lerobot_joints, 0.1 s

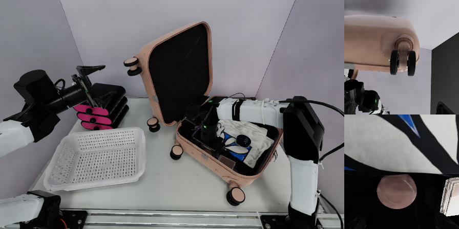R joints 48 115 91 -68 8 89, 269 -141 85, 7 -11 -99, -66 -75 3, 73. L joints -13 59 45 20 34 -105, 314 232 389, 67 -73 10, 8 21 98, 88. Camera -174 15 670, 75 0 -66, 1 -100 2
{"right_j1.pos": 47.8, "right_j2.pos": 115.3, "right_j3.pos": 91.4, "right_j4.pos": -67.9, "right_j5.pos": 8.1, "right_j6.pos": 89.1, "right_grip.pos": 80, "left_j1.pos": -13.2, "left_j2.pos": 59.3, "left_j3.pos": 45.5, "left_j4.pos": 19.8, "left_j5.pos": 34.1, "left_j6.pos": -104.9, "left_grip.pos": 96}

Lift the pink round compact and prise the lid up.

{"right_j1.pos": 47.2, "right_j2.pos": 115.6, "right_j3.pos": 88.8, "right_j4.pos": -64.2, "right_j5.pos": 8.1, "right_j6.pos": 88.5, "right_grip.pos": 79, "left_j1.pos": -13.2, "left_j2.pos": 59.3, "left_j3.pos": 45.5, "left_j4.pos": 19.8, "left_j5.pos": 34.1, "left_j6.pos": -104.9, "left_grip.pos": 96}
